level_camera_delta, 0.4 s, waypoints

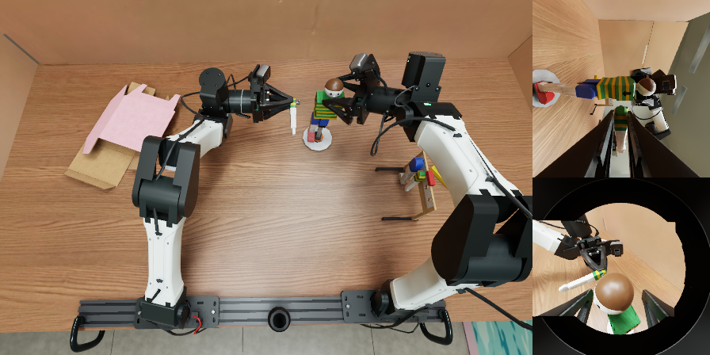R 155 560 417, -82 34 45, 49 3 87, 70. L 53 604 421, 100 -2 -3, -3 -100 -1, 19. Camera 784, 0 94 35, 100 0 0

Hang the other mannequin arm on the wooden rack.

R503471489507498501499 L461489448501501500489
